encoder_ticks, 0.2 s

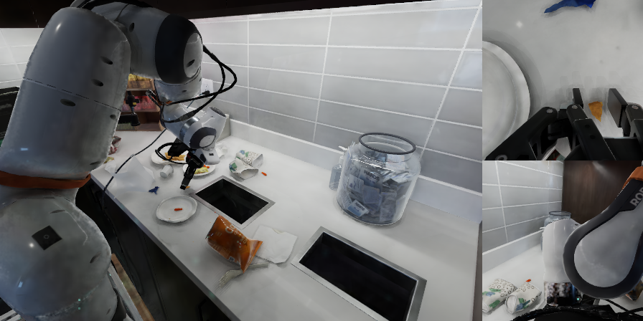R joints 11 32 24 -118 22 140 59, 424 381 20, -32 32 -89, 72 70 0, 33. Camera 43 -365 569, 60 64 -48, 72 -69 -2
2170,2417,2315,711,2296,3638,2718,33

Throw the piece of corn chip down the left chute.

2171,2422,2315,715,2295,3639,2717,33
